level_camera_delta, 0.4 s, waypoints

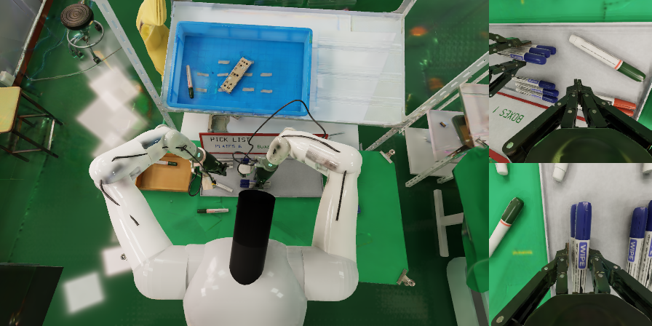R 61 1222 321, -21 97 -12, 1 12 99, 24. L -79 1173 362, 37 93 0, -93 37 -3, 0. Camera 1247, 1 94 33, 100 -1 0

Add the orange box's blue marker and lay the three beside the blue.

R501491501500500500499 L500500500500500500500
